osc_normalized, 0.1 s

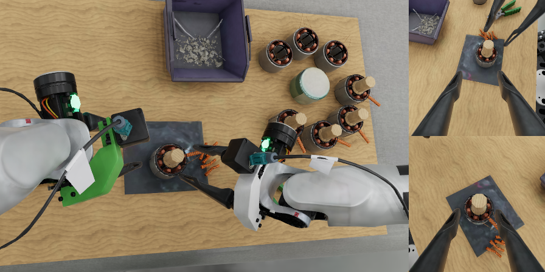R 248 -2 100, 42 67 -61, 85 -52 0, 40. L 263 89 140, 13 -78 -62, -99 -17 1, 40. Camera 161 202 712, 18 -33 -93, -10 -94 32

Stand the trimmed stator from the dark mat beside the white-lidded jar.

[0.016, 0.019, -0.029, 0.000, 0.000, 0.000, -0.99, 0.000, 0.000, 0.000, 0.000, 0.000, 0.000, -1.00]
